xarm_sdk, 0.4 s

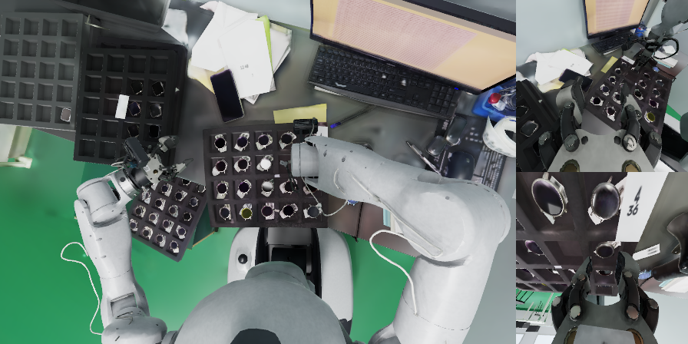R 368 -92 49, 0 1 -100, 3 -100 -1, 43. L 402 246 229, 54 -80 -28, -81 -58 10, 60. Camera 346 -75 991, -1 15 -99, -1 -99 -15
right.set_servo_cartesian([368.3, -92.2, 49.5, -179.2, -0.2, 1.8])
right.set_gripper_position(302)
left.set_servo_cartesian([401.6, 245.5, 229.2, 160.3, -72.6, -35.4])
left.set_gripper_position(426)

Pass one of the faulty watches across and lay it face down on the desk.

right.set_servo_cartesian([366.5, -94.4, 26.1, -177.6, 0.1, 1.7])
right.set_gripper_position(295)
left.set_servo_cartesian([401.6, 245.5, 229.1, 160.2, -72.5, -35.4])
left.set_gripper_position(424)
